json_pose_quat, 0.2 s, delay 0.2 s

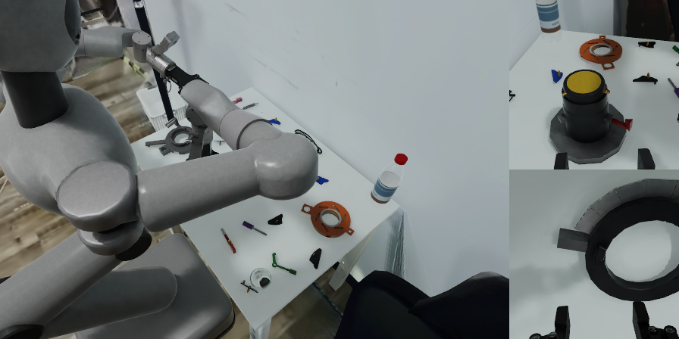R 293 22 110, -4 7 -100, -72 69 8, 46. L 401 175 246, 28 -91 -30, -96 -29 0, 50. Camera 21 -565 878, 39 49 -78, 78 -63 0
{"right": {"position": [0.293, 0.022, 0.110], "rotation": [0.006, 0.391, -0.919, -0.042], "gripper": 0.046}, "left": {"position": [0.401, 0.175, 0.246], "rotation": [0.350, 0.647, -0.483, 0.474], "gripper": 0.050}}

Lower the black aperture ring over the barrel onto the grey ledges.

{"right": {"position": [0.289, 0.022, 0.084], "rotation": [0.008, 0.387, -0.921, -0.047], "gripper": 0.036}, "left": {"rotation": [0.351, 0.647, -0.483, 0.474]}}
